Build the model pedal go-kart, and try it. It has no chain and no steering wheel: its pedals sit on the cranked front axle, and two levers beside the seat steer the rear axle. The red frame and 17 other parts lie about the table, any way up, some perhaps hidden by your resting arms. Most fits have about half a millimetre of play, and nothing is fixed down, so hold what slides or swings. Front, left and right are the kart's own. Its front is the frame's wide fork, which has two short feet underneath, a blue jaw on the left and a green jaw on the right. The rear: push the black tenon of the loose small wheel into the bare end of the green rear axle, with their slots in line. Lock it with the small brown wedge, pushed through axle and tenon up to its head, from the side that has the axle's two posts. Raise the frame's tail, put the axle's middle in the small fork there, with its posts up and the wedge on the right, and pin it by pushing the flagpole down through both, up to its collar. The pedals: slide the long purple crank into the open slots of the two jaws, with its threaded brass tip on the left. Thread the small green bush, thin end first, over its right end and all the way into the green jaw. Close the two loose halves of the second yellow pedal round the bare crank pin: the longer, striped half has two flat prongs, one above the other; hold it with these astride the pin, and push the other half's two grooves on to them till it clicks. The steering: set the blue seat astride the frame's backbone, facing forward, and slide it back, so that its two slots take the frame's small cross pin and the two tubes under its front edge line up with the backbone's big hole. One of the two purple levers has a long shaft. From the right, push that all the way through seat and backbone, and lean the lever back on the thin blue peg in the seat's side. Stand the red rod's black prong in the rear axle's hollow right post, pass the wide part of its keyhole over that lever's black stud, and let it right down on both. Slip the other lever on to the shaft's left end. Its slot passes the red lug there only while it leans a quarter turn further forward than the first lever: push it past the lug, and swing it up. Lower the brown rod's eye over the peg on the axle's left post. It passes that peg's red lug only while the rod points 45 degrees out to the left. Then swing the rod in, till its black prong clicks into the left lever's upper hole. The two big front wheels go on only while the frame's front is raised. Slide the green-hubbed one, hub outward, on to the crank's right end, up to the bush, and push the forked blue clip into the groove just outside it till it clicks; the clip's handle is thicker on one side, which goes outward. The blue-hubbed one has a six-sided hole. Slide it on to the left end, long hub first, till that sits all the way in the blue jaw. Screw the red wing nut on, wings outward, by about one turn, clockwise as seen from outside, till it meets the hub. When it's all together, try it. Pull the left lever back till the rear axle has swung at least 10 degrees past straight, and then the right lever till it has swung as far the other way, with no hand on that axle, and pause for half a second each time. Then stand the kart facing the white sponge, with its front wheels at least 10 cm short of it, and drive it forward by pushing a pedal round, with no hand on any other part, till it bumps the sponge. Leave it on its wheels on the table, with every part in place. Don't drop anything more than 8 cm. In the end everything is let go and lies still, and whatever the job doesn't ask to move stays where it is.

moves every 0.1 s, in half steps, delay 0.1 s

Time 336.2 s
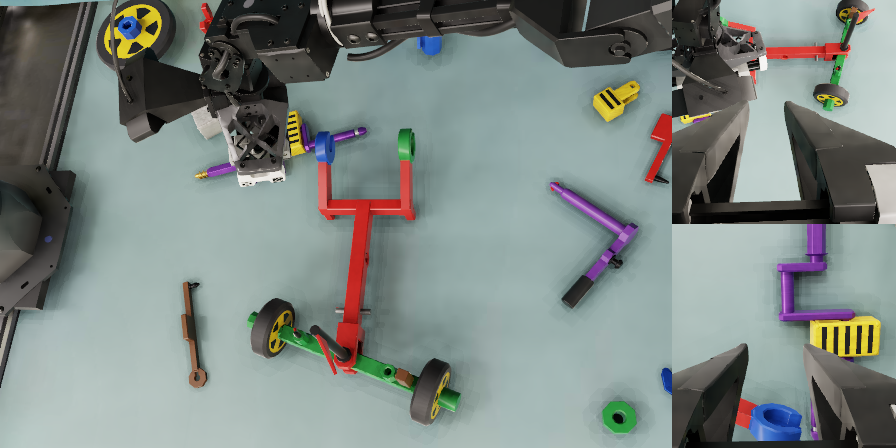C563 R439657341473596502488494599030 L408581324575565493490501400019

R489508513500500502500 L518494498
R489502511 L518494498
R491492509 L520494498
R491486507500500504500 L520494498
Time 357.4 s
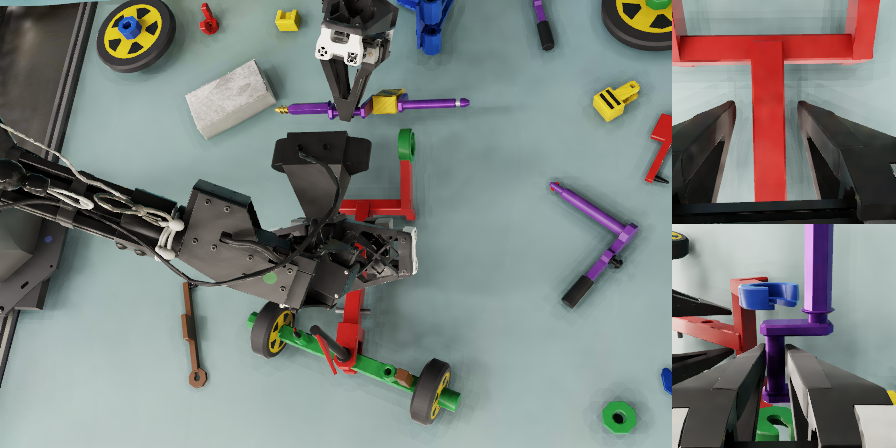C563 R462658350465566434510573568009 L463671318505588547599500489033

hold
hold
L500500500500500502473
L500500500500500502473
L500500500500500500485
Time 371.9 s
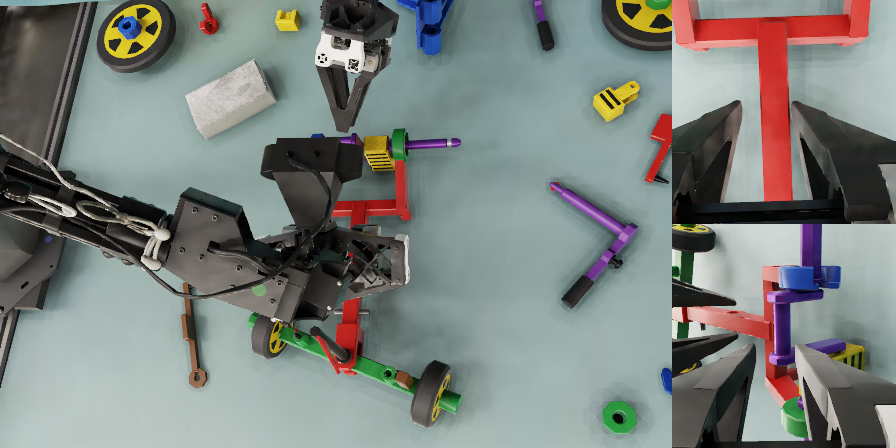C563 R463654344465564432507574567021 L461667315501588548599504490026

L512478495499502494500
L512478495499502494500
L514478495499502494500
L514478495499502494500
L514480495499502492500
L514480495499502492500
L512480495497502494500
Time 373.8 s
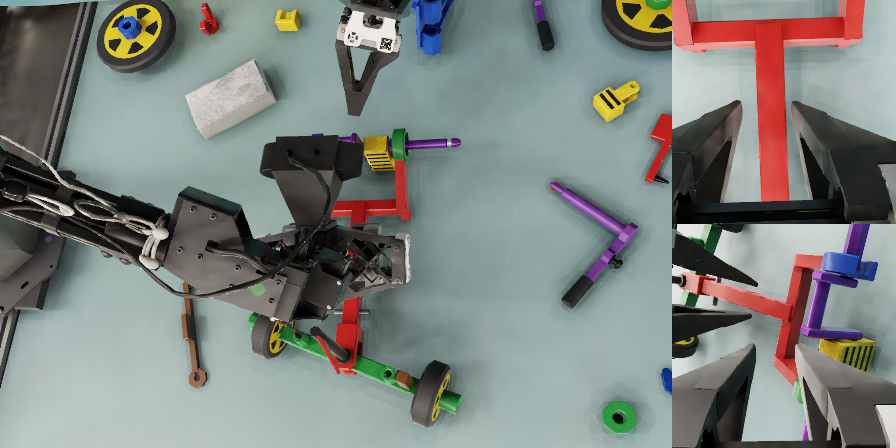C563 R468646344461561431482568571023 L461666315502588548599503490026

R522484448509478533510 L508486495
R523486444511478533506 L508486495
R523488442511476533508 L506486496
R525490440511476533506 L506488496
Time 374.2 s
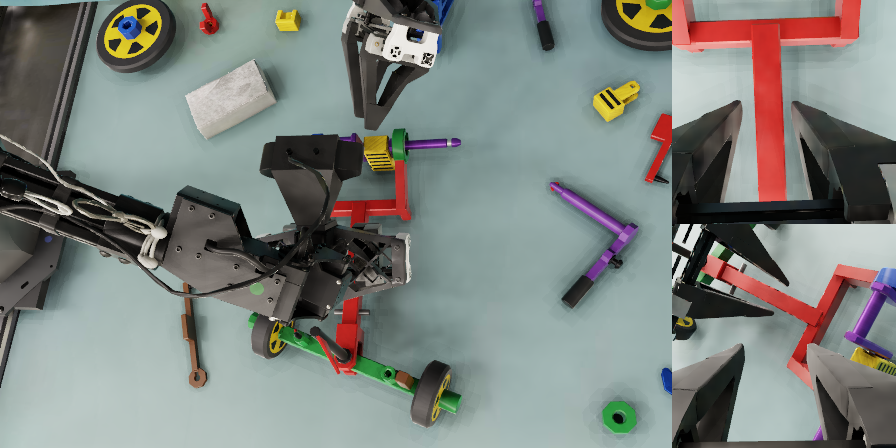C563 R471642337456558431458555572035 L462666315503588548599502490026

R527492439511478533508 L506488496
R529494441513478533505 L506488496
R531496441513478533506 L506488496
R531498443513480533500 L504490498
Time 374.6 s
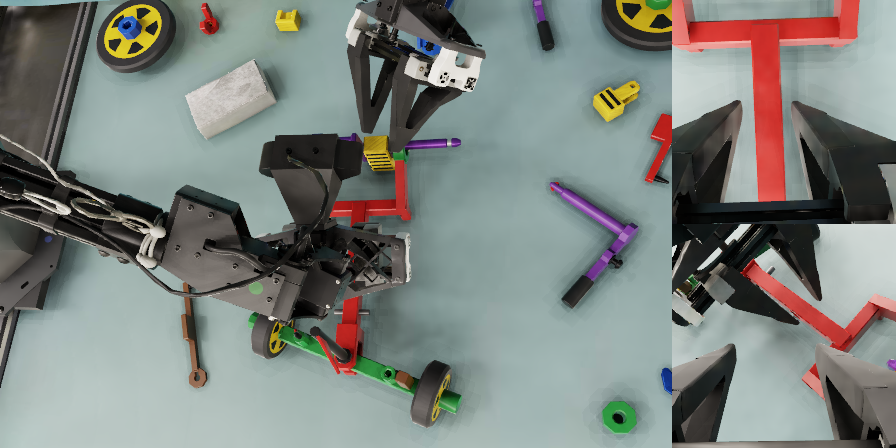C563 R476639330453555431437534570044 L462665315503588548599502490026

R533500443513480531500 L504494496
R535504441515480531500 L502496498
R537508441515480531500
R539512438515480529500
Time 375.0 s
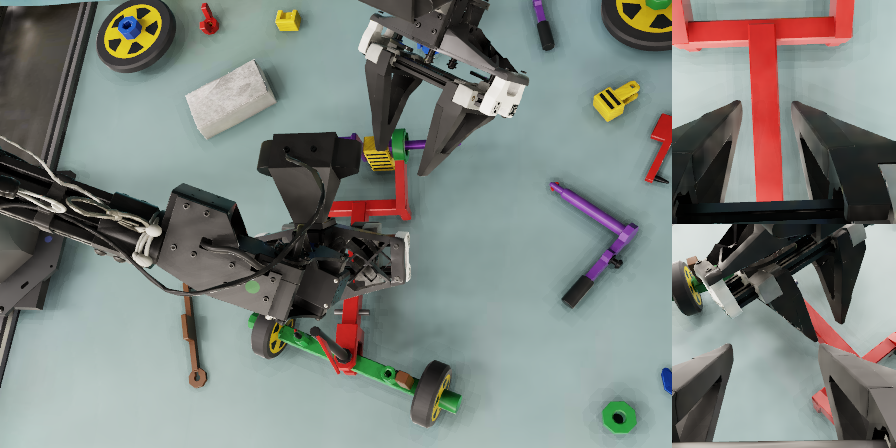C563 R481637322449552432424509564046 L462665314504588547599501489026

R543522436514478527500
R548526432514476527500
R552538427512474519500
R554544425509474513500
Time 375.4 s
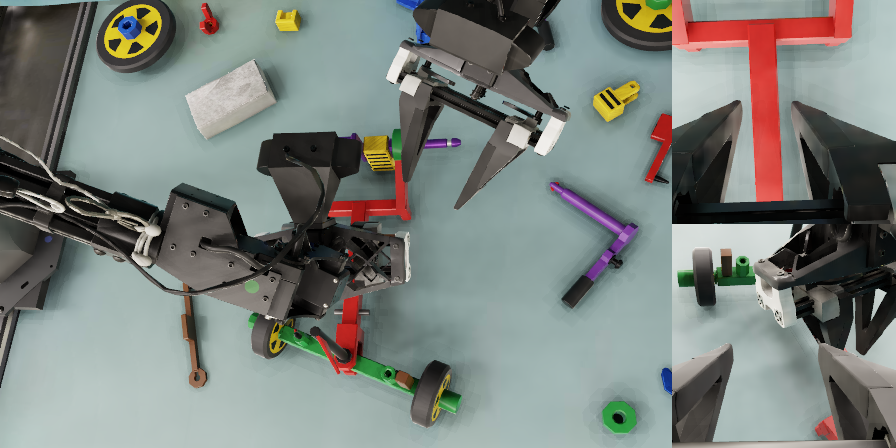C563 R488638313447550431416484553046 L462664314504588547599501489026

R550546433507478509500
R551550435500478502500
R555554435497476494500
R558558431497474490500
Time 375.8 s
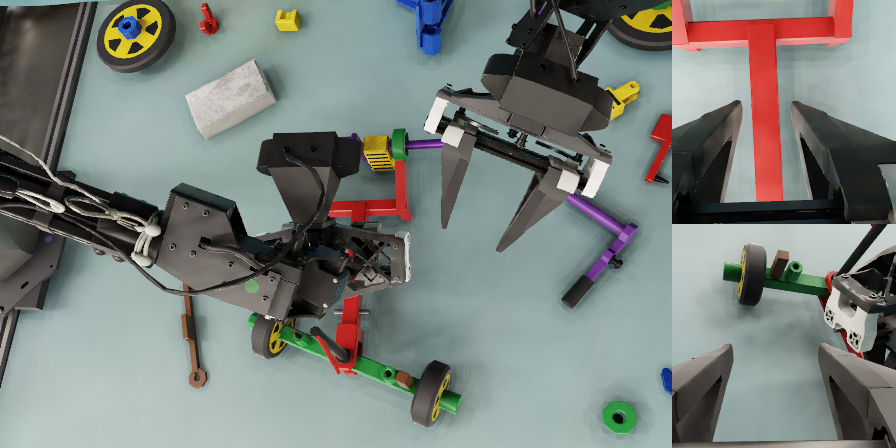C563 R496644304452550428412472539046 L462664314504588547599501489026

R548550446495480488500
R552554447492480483500
R557558445490478477500
R567564438490474473500
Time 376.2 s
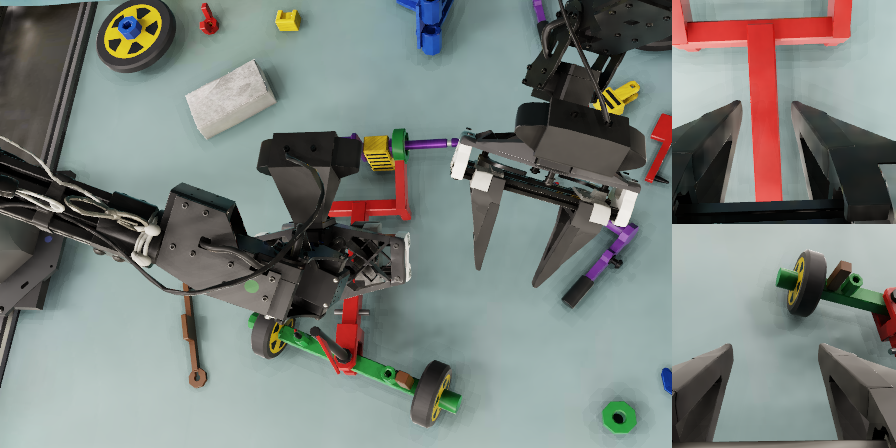C563 R502650296462552423408474529046 L462664314505588547599501489026

R552548453490482477500
R556546453490482477500 L496502498500498502500
R566550448490478475500 L492502497503498506500
R569552444490476473500 L488504495503498506500
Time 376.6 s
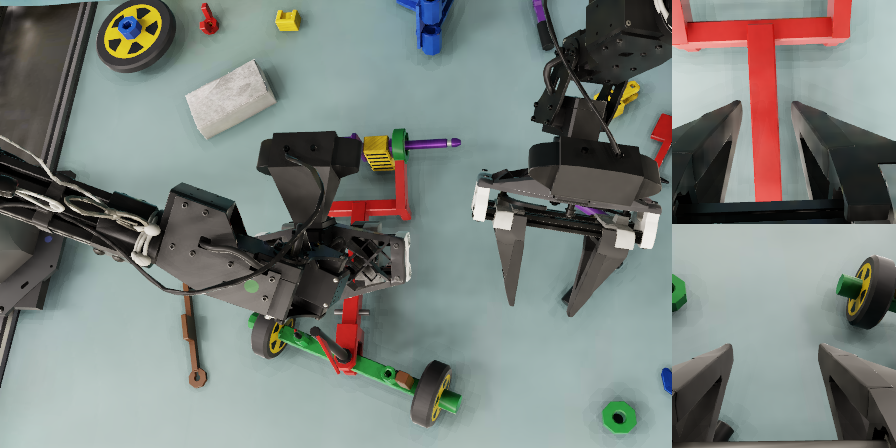C563 R509656290474553419403482519046 L462664314504588548599501489026

R575550441489476471500 L487492493503498506500
R577548439490476473500 L489482491
R561542441492482479500 L483458508510498501500
R544536446494488482500 L476440522516500499500
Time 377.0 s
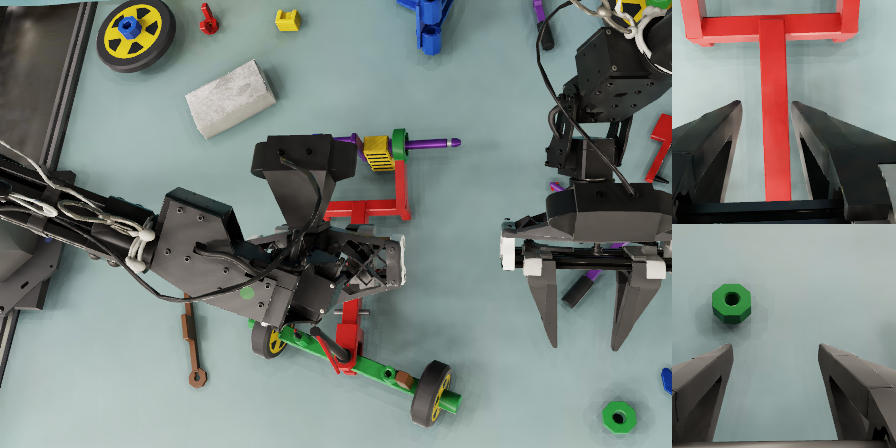C563 R517663282489552415401492508046 L461661313502587549599503490026

R533526463495494486500 L464452543524500496500
R528518478495496486500 L456480552528498496500
R527512486495496488500 L462500545524498498500
R527512486495496488500 L473516538518500500500
